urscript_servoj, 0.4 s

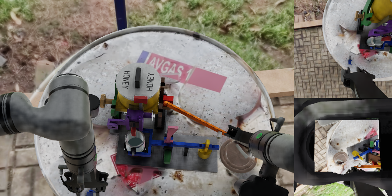R joints 42 75 -115 -131 -131 -91 97, 362 -156 100, 51 15 -85, 29 90 33, 9. L joints -65 -73 125 110 89 100 93, 230 166 81, -10 5 -99, 5 -100 -6, 34. Camera 12 29 846, 51 2 -86, 4 -100 0
servoj([0.7316, 1.3112, -2.0037, -2.2781, -2.2842, -1.5859, 1.6980]) # right
rq_move(222) # right
servoj([-1.1301, -1.2731, 2.1782, 1.9157, 1.5466, 1.7393, 1.6166]) # left
rq_move(122) # left

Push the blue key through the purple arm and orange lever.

servoj([1.0972, 1.3876, -2.1471, -2.2352, -2.2119, -1.8140, 1.6434]) # right
rq_move(255) # right
rq_move(117) # left
